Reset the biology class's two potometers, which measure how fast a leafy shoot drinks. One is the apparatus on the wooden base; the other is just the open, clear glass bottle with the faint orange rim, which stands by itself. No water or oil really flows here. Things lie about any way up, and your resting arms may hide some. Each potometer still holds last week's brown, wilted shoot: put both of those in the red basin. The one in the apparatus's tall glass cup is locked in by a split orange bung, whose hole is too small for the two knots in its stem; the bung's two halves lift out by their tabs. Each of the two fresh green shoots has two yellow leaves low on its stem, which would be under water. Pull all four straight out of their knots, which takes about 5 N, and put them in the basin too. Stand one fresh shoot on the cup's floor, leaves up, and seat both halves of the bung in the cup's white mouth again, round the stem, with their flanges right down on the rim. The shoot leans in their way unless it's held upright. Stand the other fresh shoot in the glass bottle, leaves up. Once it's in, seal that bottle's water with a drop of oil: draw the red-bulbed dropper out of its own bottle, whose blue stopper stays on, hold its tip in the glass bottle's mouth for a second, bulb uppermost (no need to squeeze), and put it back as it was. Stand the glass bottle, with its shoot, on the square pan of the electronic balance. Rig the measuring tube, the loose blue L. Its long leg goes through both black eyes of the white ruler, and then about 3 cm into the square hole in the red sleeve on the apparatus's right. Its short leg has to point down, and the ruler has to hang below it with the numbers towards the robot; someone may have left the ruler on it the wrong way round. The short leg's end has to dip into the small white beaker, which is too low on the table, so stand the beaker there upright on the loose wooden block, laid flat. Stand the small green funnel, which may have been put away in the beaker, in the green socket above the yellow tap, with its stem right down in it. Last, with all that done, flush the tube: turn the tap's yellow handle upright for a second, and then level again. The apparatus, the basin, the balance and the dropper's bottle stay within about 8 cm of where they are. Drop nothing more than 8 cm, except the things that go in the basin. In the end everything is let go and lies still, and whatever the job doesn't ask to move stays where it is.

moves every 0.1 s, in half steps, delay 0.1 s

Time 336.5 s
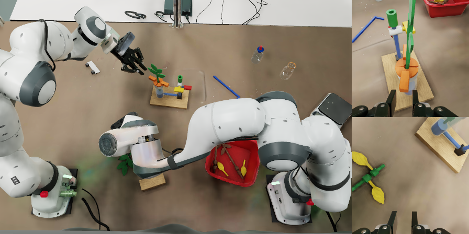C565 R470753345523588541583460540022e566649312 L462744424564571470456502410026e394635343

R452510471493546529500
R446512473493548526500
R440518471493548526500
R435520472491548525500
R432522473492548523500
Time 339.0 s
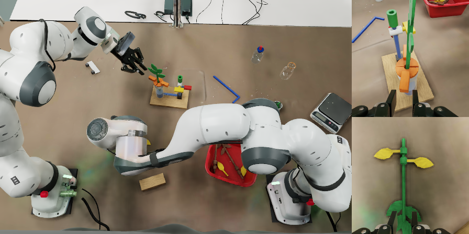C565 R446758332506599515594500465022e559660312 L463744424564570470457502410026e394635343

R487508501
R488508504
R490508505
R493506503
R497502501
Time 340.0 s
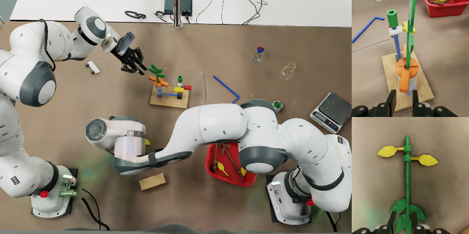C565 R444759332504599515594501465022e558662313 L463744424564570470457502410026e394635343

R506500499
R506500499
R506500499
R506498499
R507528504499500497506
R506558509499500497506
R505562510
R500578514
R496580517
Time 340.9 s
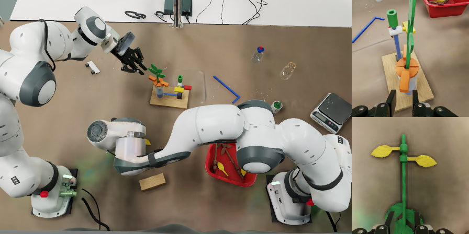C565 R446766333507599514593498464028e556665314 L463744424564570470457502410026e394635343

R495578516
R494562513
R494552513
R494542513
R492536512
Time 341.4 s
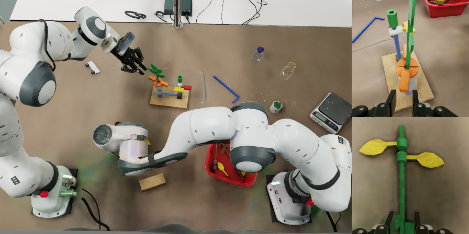C565 R446778334508599513593498464028e554670315 L463744424564570470457502410026e394635343

R494530510
R494524510
R494520510
R494518510
R494516510
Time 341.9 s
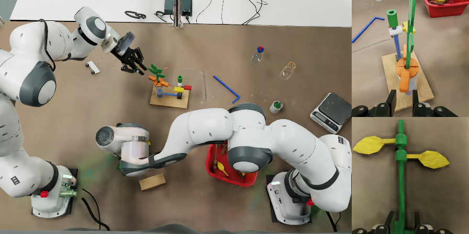C565 R446784335508599513593498464028e553673316 L463744424564570470457502410026e394635343

R495518508
R495518508
R495514508
R495510508
R493506507
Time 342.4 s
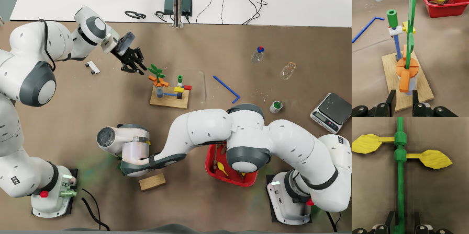C565 R447787335507599513593498464028e553675316 L463744424564570470457502410026e394635343

R493502507
R493502507
R493502507
R493502507
R493502507
R496502507
R496502507
R496502507
R496502507
R496502507
R496502507
R497502505
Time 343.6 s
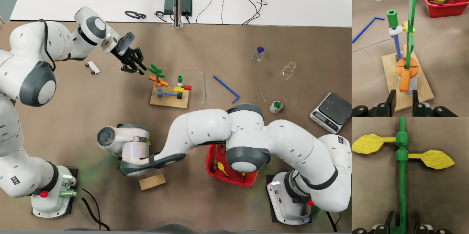C565 R446787336507599513593498464028e553675316 L463744424564570470457502410026e394635343

hold
hold
hold
R502500497
R504500498
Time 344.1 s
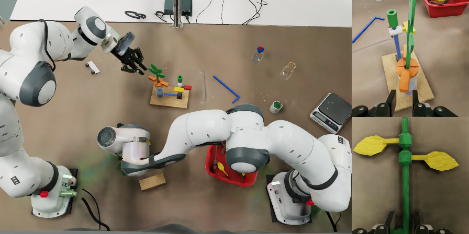C565 R445788337506599514594500465028e552675316 L463744424564570470457502410026e394635343

R503500499
R504500500
R504500500
R504500500
R503500499500500500472
R504500498500500500472
R504500498500500500476
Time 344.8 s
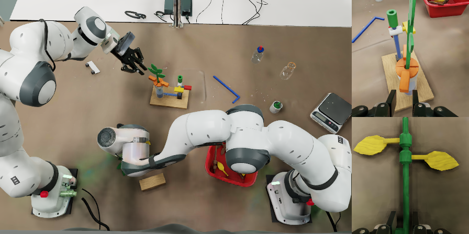C565 R445788337506599515594500465019e552675316 L463744424564570470457502410026e394635343

R506498499500500500486
R504498500500500500493
R504498500500500500493
R506498499500500500493
R506498499
R506498499
R506498499
R506498499
R506498499
R506498499
R506498499
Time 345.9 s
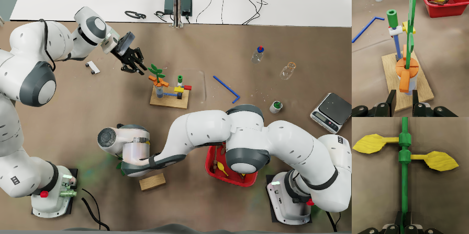C565 R445788337505599515594500465007e552675316 L463744424564570470457502410026e394635343

R506498499
R506498499
R504498500
hold
hold
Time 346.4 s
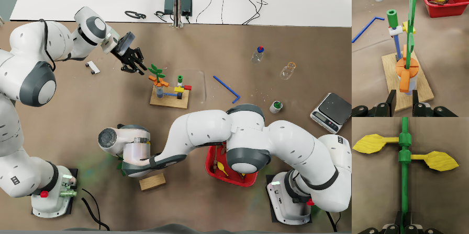C565 R446788336505599515594500465007e553674316 L463744424564570470457502410026e393635343

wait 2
R501480503 L503466495496498500509
R501464503 L505432492491494499509
R507434500 L509386487485492497507
R517410499502498497493 L509354479479490499500
R556396494509492494493 L509338470477490499500
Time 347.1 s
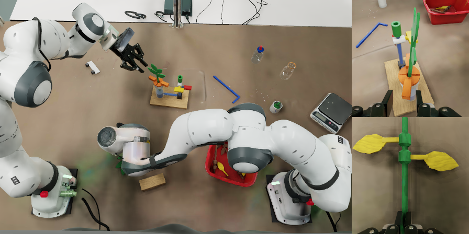C565 R445785337504599515594501465007e553673316 L464738424566569471459501409035e392633342

R590390486515486491493 L510336466473490502500
R622394481519482489493 L520344451470490502500
R640396478522480488493 L528354442470488502500
R650400478525478487493 L541374422469488504500
R653402477526478488493 L551388406467488503500
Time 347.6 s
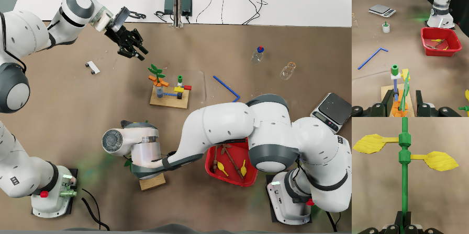C565 R459765335507596526596500473007e564652312 L469705417572560467466489407035e383625332

R639416480525480490493 L551416402469490504500
R622428484523482491493 L547436402472492503500
R609438487520482491493 L544448409473492502500
R576454492515488495493 L531464434479492503500
R573458494516488494493 L533468438480490501500
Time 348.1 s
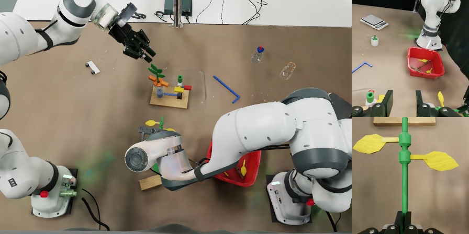C565 R482753332509591540599496485007e582635305 L479690401574555460469475408035e377621324

R571456493516488494493 L538470437480488501500
R578452490517486492493 L548466429477488502500
R560456491514488493493 L539472439480490501500
R564454489516488494493 L540476438480490501500
R569454489517486492493 L542478434478488500500
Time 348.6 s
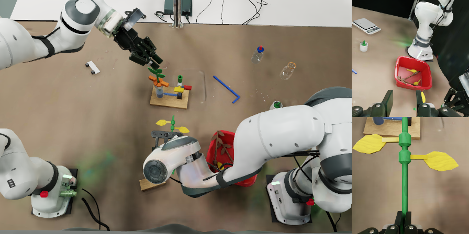C565 R495748331510587548599493491007e592628301 L485685390575550457472466410035e374620320

R577454488520486491493 L549480427477488502500
R560460488517488492493 L539482439482490503500
R562460488517488492493 L540488438480490501500
R567460488518486490493 L542490434477488502500
R574460488519486489493 L549494427475488503500
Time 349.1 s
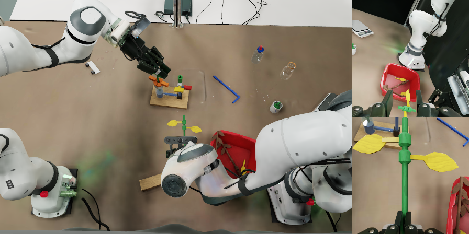C565 R510744329512581557599487498007e604624297 L494683377578544455475456414035e372619315

R557464489516488494493 L539494439479490503500
R558464487517488492493 L539506439479490503500
R565466487518486490493 L541518441477490502500
R575466487521486490493 L545528434473490502500
R554468487517488492493 L535524449479492503500
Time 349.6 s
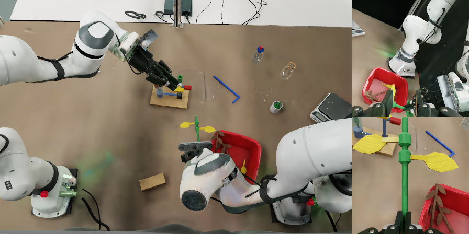C565 R524741328513575565598481502007e613621295 L501684366579539453478446418035e371618313

R545468489516488494493 L529540462479492503500
R537468490513488494493 L526556474479492503500
R540470490514488493493 L528574475477492502500
R527472491513490494493 L525566483484494502500
R508472491509492497493 L524574489487496501500
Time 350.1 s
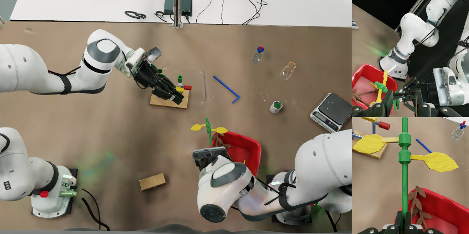C565 R538740327513568572596474506007e623620292 L506693356581532451482435426035e374619313

R493474493506496499493 L523578494487496501500
R483476494 L522588495486498500500
R478476493 L521572497488498500500
R478478493 L523574494488500497500
R478478493 L527574491486500496500
